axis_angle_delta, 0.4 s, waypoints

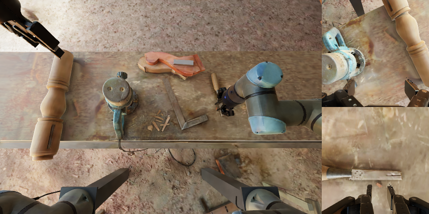R 446 -255 38, 0 0 -100, -99 -15 0, 28. L 529 363 348, -1 0 -100, 42 91 0, 84. Camera 258 32 669, 28 0 -96, 0 -100 0

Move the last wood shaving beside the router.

right position: 0.0 0.0 -2.5; rotation: -0.03 0.94 0.35 0.3; gripper: 2.8
left position: 0.0 0.0 0.0; gripper: 8.4
